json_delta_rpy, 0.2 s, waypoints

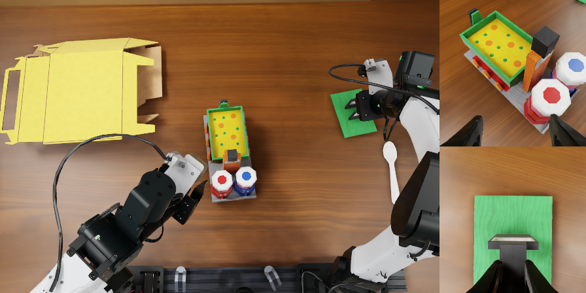R 409 -336 77, 41 7 -91, 19 -98 1, 18. L 205 76 177, 60 -48 -64, -63 -78 -2, 52. Camera 28 21 917, 31 0 -95, -1 -100 0

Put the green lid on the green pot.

{"right": {"position": {"x": 0.9, "y": 1.2, "z": 6.5}, "rotation": {"roll": 0.0, "pitch": -0.4, "yaw": 0.1}, "grip": 0.08}, "left": {"grip": 0.53}}
